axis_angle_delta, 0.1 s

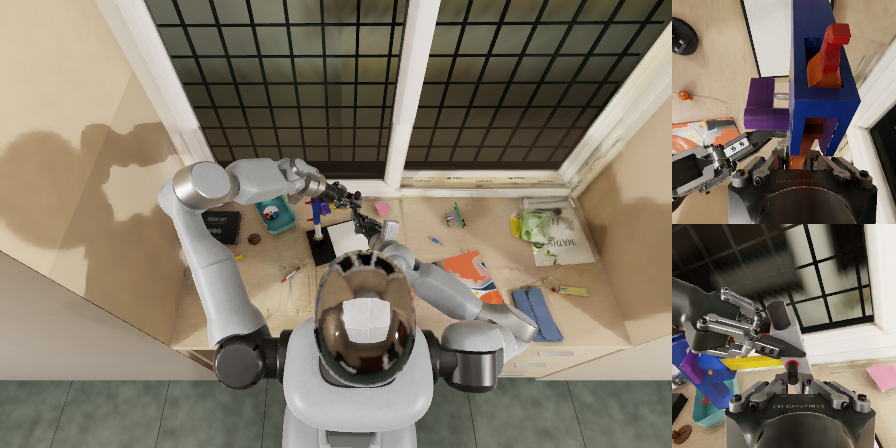R 525 -20 218, 82 34 -47, 18 -92 -35, 13. L 557 -25 236, 15 -69 -71, 98 21 0, 25. Camera -151 26 1309, 50 2 -86, 0 -100 -2

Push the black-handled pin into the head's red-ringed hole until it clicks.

right position: -0.1 0.1 0.0; gripper: 2.7
left rotation: 0.12 -0.73 0.67 0.1; gripper: 0.0
